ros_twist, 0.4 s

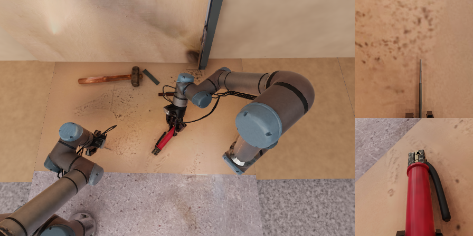R 235 -127 38, -49 46 -74, 87 30 -39, 33. L 342 255 26, 1 0 -100, -74 67 -1, 14. Camera -16 -32 1103, 28 -13 -95, -43 -90 0

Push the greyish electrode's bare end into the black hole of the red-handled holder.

right_twist: {linear: {x: 0.000, y: 0.000, z: 0.000}, angular: {x: 0.00, y: 0.00, z: 0.00}}
right_gripper: {position: 0.000}
left_twist: {linear: {x: 0.000, y: 0.000, z: -0.009}, angular: {x: 0.00, y: 0.00, z: 0.00}}
left_gripper: {position: 0.014}
